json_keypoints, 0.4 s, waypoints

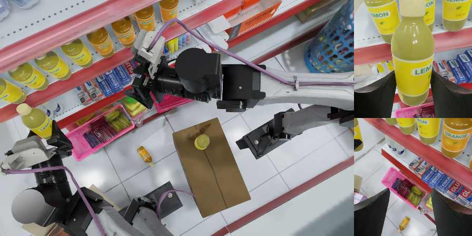R 299 105 751, 71 67 -22, 66 -74 -13, 59. L 320 349 710, 99 -15 4, -14 -98 -14, 45. Camera 78 109 1229, 18 -11 -98, -50 -87 0
{"right": {"points": [213.8, 24.8, 777.2, 272.7, 134.5, 755.9, 324.8, 76.2, 745.9]}, "left": {"points": [201.0, 366.1, 705.9, 315.1, 316.8, 705.9, 324.2, 380.6, 714.9]}}

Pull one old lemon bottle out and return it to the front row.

{"right": {"points": [229.8, 88.9, 738.8, 316.4, 180.6, 734.9, 353.8, 112.1, 740.8]}, "left": {"points": [202.4, 394.1, 730.3, 322.4, 383.6, 731.8, 322.4, 403.6, 731.6]}}
